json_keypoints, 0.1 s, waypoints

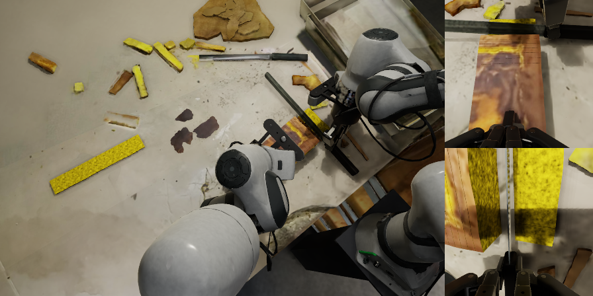R 278 -378 31, -28 29 -92, 4 -95 -31, 17. L 347 -209 59, 3 -47 -88, -100 -4 -1, 1. Camera 233 58 943, 24 -19 -95, -61 -79 0
{"right": {"points": [312.2, -412.2, 140.8, 277.7, -360.1, 36.6, 279.0, -395.4, 25.2]}, "left": {"points": [343.3, -152.3, 164.5, 336.3, -209.4, 58.6, 357.1, -208.6, 58.9]}}

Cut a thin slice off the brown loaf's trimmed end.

{"right": {"points": [311.1, -405.3, 140.1, 275.8, -355.7, 36.2, 276.5, -374.4, 29.0]}, "left": {"points": [351.7, -161.5, 162.7, 343.5, -221.3, 58.4, 363.9, -220.5, 58.4]}}
